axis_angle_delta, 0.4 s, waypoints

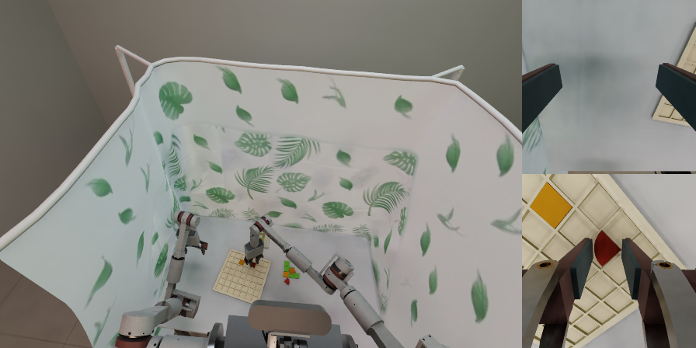R 487 114 24, 3 2 -100, 52 -85 -1, 28. L 474 393 112, 3 -3 -100, 1 -100 3, 78. Camera -118 50 1300, 69 4 -72, 7 -100 1

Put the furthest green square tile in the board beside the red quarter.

right position: -0.6 0.1 -0.2; rotation: 0.25 0.91 -0.34 1.3; gripper: 4.0
left position: 0.0 0.0 0.0
